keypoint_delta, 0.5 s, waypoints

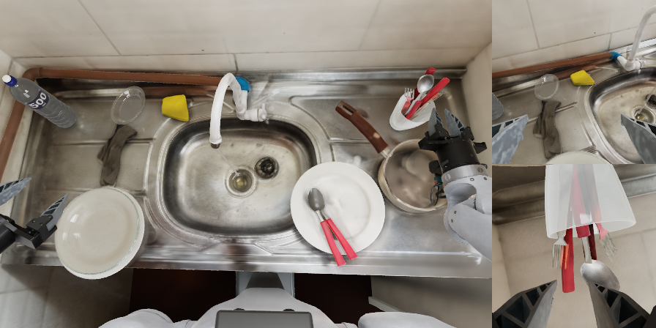R 402 676 292, -3 22 97, -98 -21 2, 27. L -401 552 98, 30 58 76, 93 1 -37, 83. Camera 837, -5 97 26, 100 6 0

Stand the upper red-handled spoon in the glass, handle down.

R447450521467563475475574462
